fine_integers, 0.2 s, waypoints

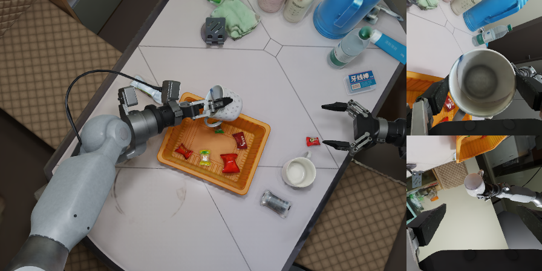R 529 -85 190, 13 99 -7, -92 14 38, 100. L 584 158 185, 33 -85 -42, -15 -49 86, 83. Camera 375 223 1110, 13 -2 -99, 0 -100 2
52922,-8548,18961,-9227,15820,13581,10029,58442,15802,18486,20296,516,4452,8294

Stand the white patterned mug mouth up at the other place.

52432,-10011,20116,-9211,15770,13592,10040,58362,19002,18336,21556,488,4955,5489
